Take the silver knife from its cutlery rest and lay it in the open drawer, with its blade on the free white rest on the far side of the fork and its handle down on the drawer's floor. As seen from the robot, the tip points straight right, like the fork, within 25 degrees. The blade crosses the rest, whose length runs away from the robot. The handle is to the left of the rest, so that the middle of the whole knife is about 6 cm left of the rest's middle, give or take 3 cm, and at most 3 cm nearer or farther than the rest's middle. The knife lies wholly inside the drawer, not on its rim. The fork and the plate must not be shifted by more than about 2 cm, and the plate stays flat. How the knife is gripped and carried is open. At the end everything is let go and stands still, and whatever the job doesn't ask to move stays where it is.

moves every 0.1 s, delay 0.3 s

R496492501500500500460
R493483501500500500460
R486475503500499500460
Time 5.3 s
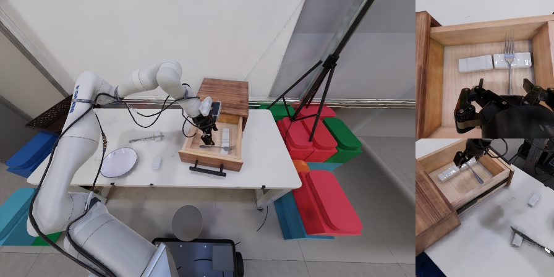C550 R509638365543590504480513403087e391567371

R481471504500499501475
R476473505500498502487
R473476506500497502495
R470481506499497503500
R468484507499496503500
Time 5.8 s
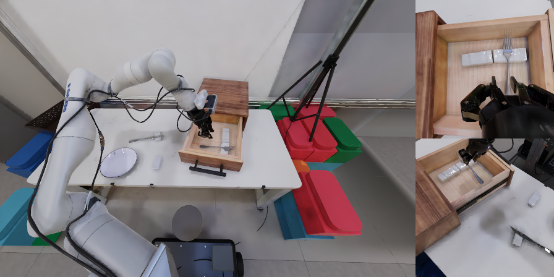C550 R502630366541591503481512403036e387563369

R467488507499496503500
R465490506499496503500
R464494507499495504500
R464496507499495504500
R464498507498495504500
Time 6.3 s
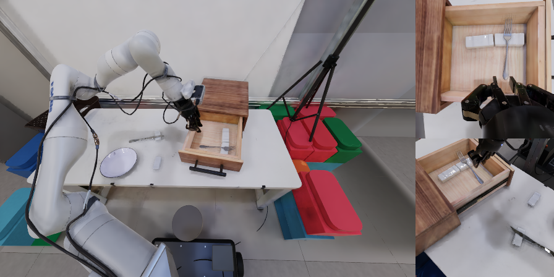C550 R487622369535593504485510402033e379559365

R464498506498495504500
R464499506499495505500
R465499506499495505500
R465499507498495505500
R464499507498495505500
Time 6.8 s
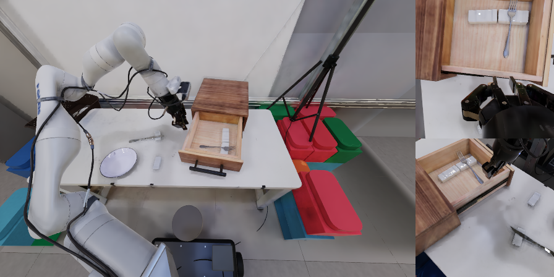C550 R469621372527596504493507400033e370558362

R464499506499495505500e482491487
R464498505499495504500e481489486
R464497506499495504500
R464498507498495504500
R465500506498495505500
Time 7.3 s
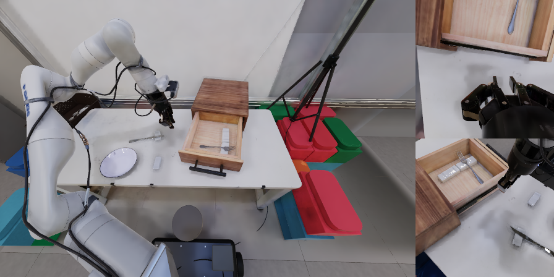C550 R451622375518598504501504400033e363556359

R465501506499495505500e484490486
R465503506499496504500e482489483
R465503506499496503500
R466506506499496503500
R466510506499496504500
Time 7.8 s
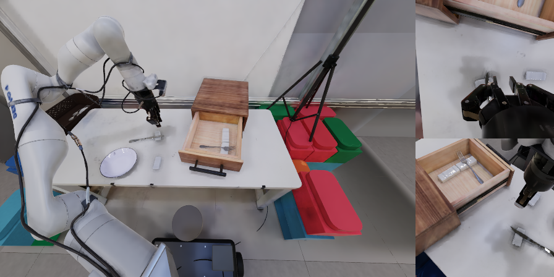C550 R435622378510600502508501400033e356554354

R467514505499496503500e483499487
R468517504499497503500e482497485
R471519504500497502500
R474521505500497502500
R478527503
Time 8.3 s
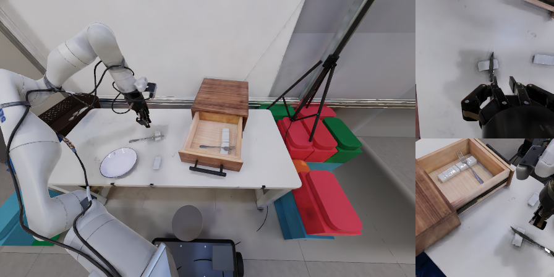C550 R418627381503600500514500401033e348555349

R482529502e484509492
R489520501e489502492
R492514501
R495514501
R494517500
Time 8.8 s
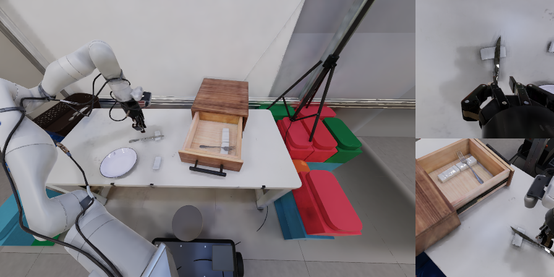C550 R405639383500600500517500402033e339559345

R496515500
R497509500
R498507500e498497497
R499507500e499496497
R499506500
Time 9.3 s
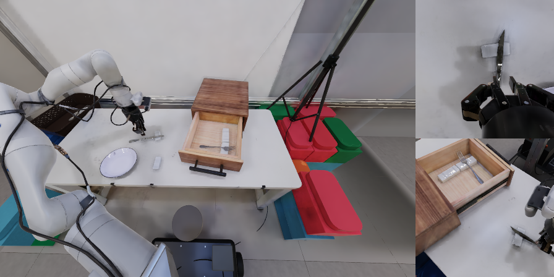C550 R403646383500600500517500402033e336562344

R500505500
R499506500
R499506500
R499506500
R499503499
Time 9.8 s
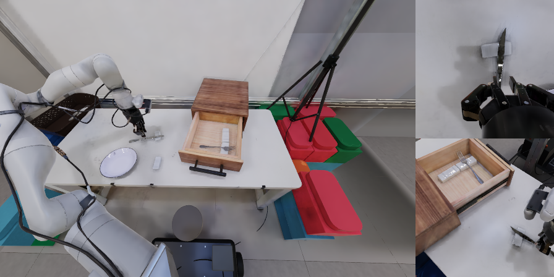C550 R402649383500600500517500402033e336561343

hold
hold
hold
R495506500
R490511500500501500500
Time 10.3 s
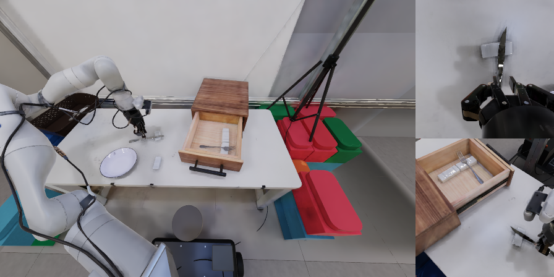C550 R402651383500600500517500402033e335562343

R492509499
R496509499
R498511500499501500500
R497511500
R498509499
R499507500
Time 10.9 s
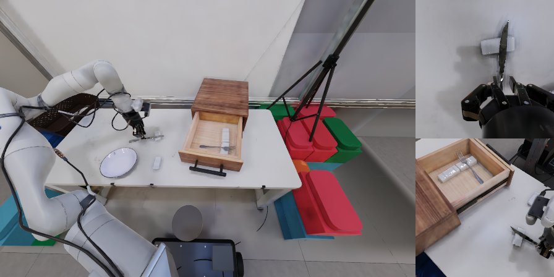C550 R399654383500600500516500401033e333565342

R499505500
R499504500
R500505500
R500506500
R500506499
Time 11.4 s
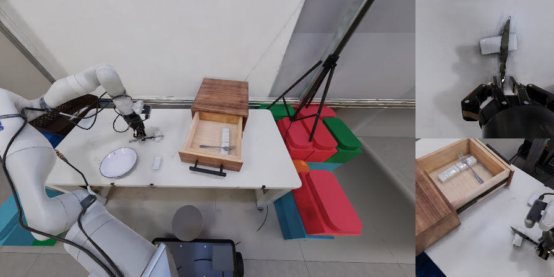C550 R399658383500600500516500401033e333566343

R500504499
hold
hold
hold
R500500500500500500467
